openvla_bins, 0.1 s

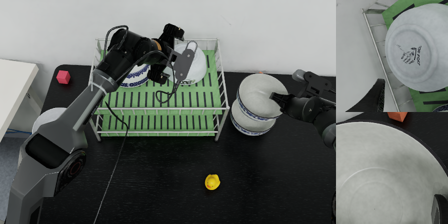R 346 -22 817, 4 -11 99, 90 44 1, 7. L 13 -151 765, 38 -8 92, -36 91 23, 100. Camera 859, 1 -52 -85

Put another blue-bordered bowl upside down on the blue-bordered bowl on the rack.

126 127 123 132 127 132 0 126 130 123 123 130 123 255
